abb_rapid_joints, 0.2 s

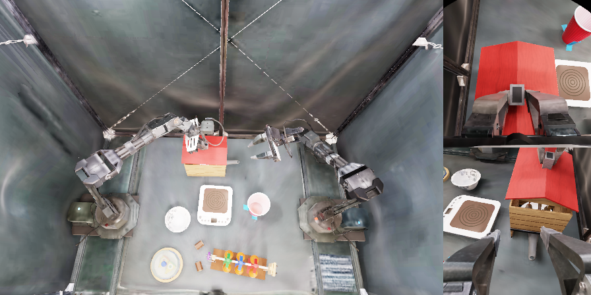R joints -64 -1 30 75 67 -112, 244 -135 224, -19 89 -41, 98 21 -1, 45. L joints 45 10 -2 -26 63 49, 273 69 208, -6 -53 -85, -100 -2 8, 20. Camera -226 7 1233, 43 -1 -90, 2 -100 2
T_ROB_R: MoveAbsJ [-63.7,-1.3,29.7,74.9,67.4,-112.1], vmax, fine, tool0;
T_ROB_R: g_MoveTo 45.0;
T_ROB_L: MoveAbsJ [45.0,10.0,-2.4,-26.4,62.9,49.3], vmax, fine, tool0;
T_ROB_L: g_MoveTo 19.5;

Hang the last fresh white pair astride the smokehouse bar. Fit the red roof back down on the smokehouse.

T_ROB_R: g_MoveTo 45.5;
T_ROB_L: MoveAbsJ [45.1,10.7,-1.2,-26.9,61.7,50.7], vmax, fine, tool0;
T_ROB_L: g_MoveTo 6.4;
